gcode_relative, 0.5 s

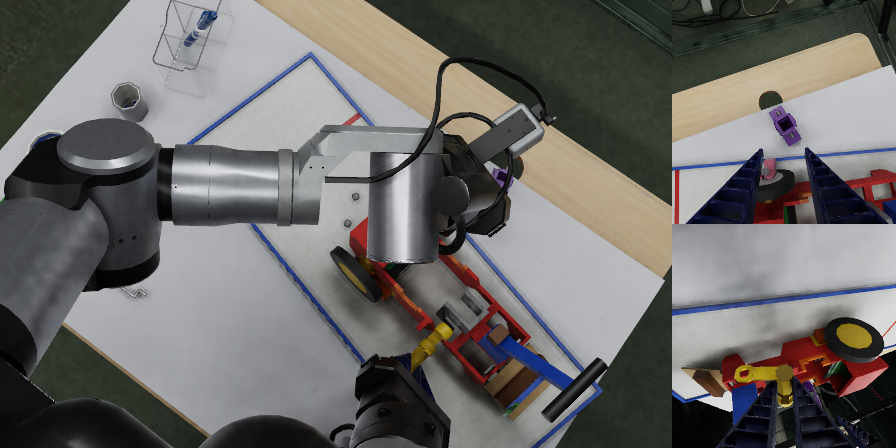R 282 -8 99, 46 19 -87, 17 94 29, 16. L 503 44 129, 50 -17 -85, -32 -95 1, 43. Camera 146 -2 1197, 19 14 -97, 59 -81 0

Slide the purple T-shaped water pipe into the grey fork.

T1 G91 G1 X1.1 Y-1.8 Z-9.5 A-1.8 B0.9 C-0.7 S0.0
T2 G91 G1 X6.4 Y-3.9 Z-0.2 A1.0 B1.7 C-0.1 S44.4
